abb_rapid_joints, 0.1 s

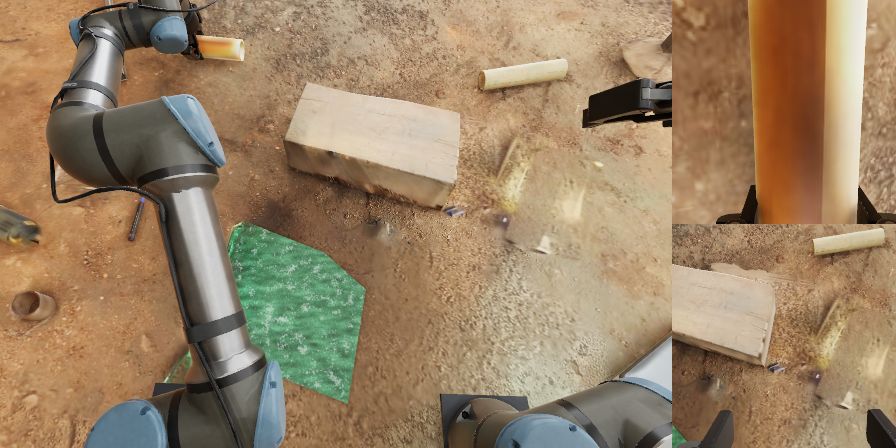R joints -72 -55 -110 -79 83 14, 378 -329 500, 48 1 -88, 3 -100 0, 88. L joints -72 -159 -32 -59 85 -70, 970 428 107, 37 5 -93, 93 -5 37, 57. Camera 82 -8 834, 42 3 -91, 3 -100 -2
T_ROB_R: MoveAbsJ [-72.0,-54.6,-110.1,-78.5,83.0,14.2], vmax, fine, tool0;
T_ROB_R: g_MoveTo 87.5;
T_ROB_L: MoveAbsJ [-72.0,-158.9,-32.0,-58.6,85.3,-70.5], vmax, fine, tool0;
T_ROB_L: g_MoveTo 56.8;

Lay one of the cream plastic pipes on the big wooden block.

T_ROB_R: g_MoveTo 87.6;
T_ROB_L: MoveAbsJ [-73.9,-154.1,-38.7,-56.7,85.4,-71.7], vmax, fine, tool0;
T_ROB_L: g_MoveTo 17.5;
